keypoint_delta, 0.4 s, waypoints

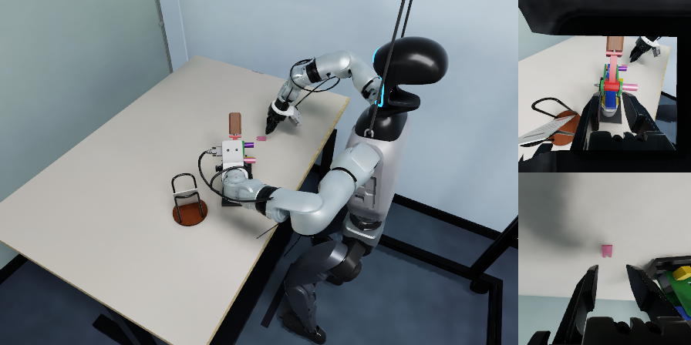R 37 785 960, -39 92 2, -8 -2 -100, 40. L -63 659 660, -8 41 91, 100 0 9, 32. Camera 843, 0 73 69, 100 -1 0

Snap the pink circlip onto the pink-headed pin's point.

R502501504502500506501502497 L500500500504501500495501499
